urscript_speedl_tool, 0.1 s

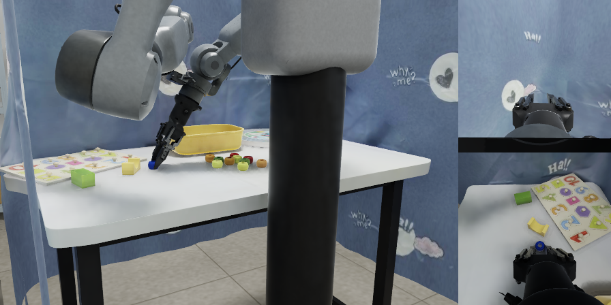R -193 256 1000, -45 86 -26, -49 0 87, 27. L -375 -35 973, -90 8 43, 43 0 90, 39. Camera 268, 0 22 98, 100 0 0

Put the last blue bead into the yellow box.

speedl(in_tool([0.000, -0.030, -0.153, 0.02, -0.14, -0.02]), a=5) # right
rq_move(232) # right
speedl(in_tool([0.000, 0.000, 0.000, 0.00, 0.00, 0.00]), a=5) # left
rq_move(142) # left
